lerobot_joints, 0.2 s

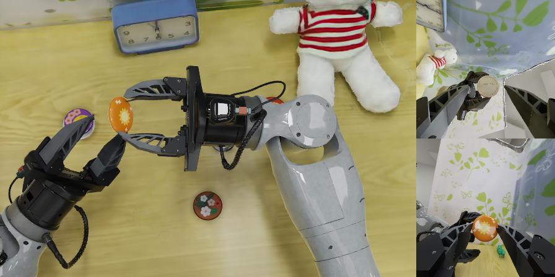R joints -83 -79 80 -95 26 -4 71, 380 46 245, 8 96 25, 99 -12 11, 49. L joints 107 -49 -72 -108 -133 34 -30, 368 81 232, 59 -70 40, 1 51 86, 67. Camera 97 -34 1047, 29 -3 -96, -11 -99 0
{"right_j1.pos": -83.0, "right_j2.pos": -78.7, "right_j3.pos": 80.1, "right_j4.pos": -94.7, "right_j5.pos": 25.6, "right_j6.pos": -3.9, "right_j7.pos": 71.3, "right_grip.pos": 63, "left_j1.pos": 107.4, "left_j2.pos": -48.7, "left_j3.pos": -71.9, "left_j4.pos": -107.8, "left_j5.pos": -132.8, "left_j6.pos": 34.3, "left_j7.pos": -29.8, "left_grip.pos": 86}

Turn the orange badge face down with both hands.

{"right_j1.pos": -83.0, "right_j2.pos": -78.6, "right_j3.pos": 80.1, "right_j4.pos": -94.7, "right_j5.pos": 25.6, "right_j6.pos": -3.9, "right_j7.pos": 71.3, "right_grip.pos": 49, "left_j1.pos": 105.6, "left_j2.pos": -49.8, "left_j3.pos": -70.8, "left_j4.pos": -109.0, "left_j5.pos": -133.8, "left_j6.pos": 32.7, "left_j7.pos": -27.3, "left_grip.pos": 82}
